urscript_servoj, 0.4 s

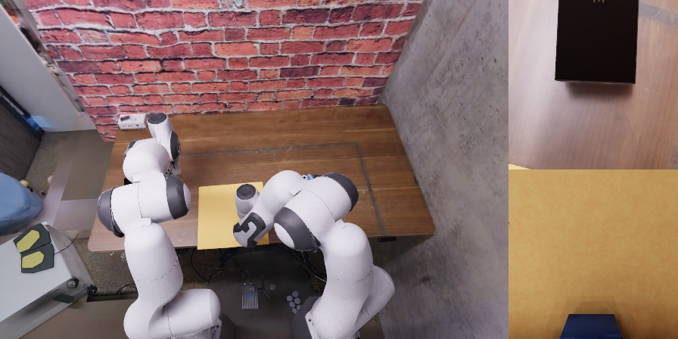R joints 31 24 4 -141 -7 165 20, 377 33 32, 0 0 -100, 92 -40 0, 25. L joints 6 30 2 -106 -1 135 -51, 638 339 146, 0 1 -100, 97 25 0, 76. Camera -109 9 1238, 53 -1 -85, -6 -100 -3
servoj([0.5492, 0.4269, 0.0699, -2.4589, -0.1246, 2.8816, 0.3574]) # right
rq_move(173) # right
servoj([0.1096, 0.5166, 0.0263, -1.8460, -0.0138, 2.3648, -0.8876]) # left
rq_move(7) # left

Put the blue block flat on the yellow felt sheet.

servoj([0.5481, 0.4381, 0.0695, -2.4514, -0.1271, 2.8857, 0.3569]) # right
rq_move(193) # right
rq_move(1) # left
